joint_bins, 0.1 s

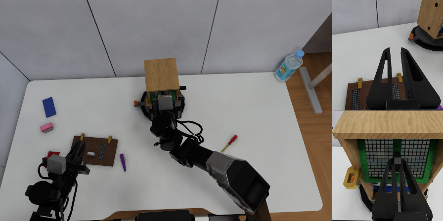R joints 47 120 -81 -24 -42 11, 449 -16 182, 97 6 -22, 6 -100 -1, 8. L joints -11 70 -7 -60 -6 0, 290 257 180, 95 -28 -9, -28 -96 0, 16. Camera 72 -12 879, 42 -1 -91, -5 -100 -1

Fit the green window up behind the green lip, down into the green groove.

128 131 138 102 127 119 0 128 128 128 128 128 128 41
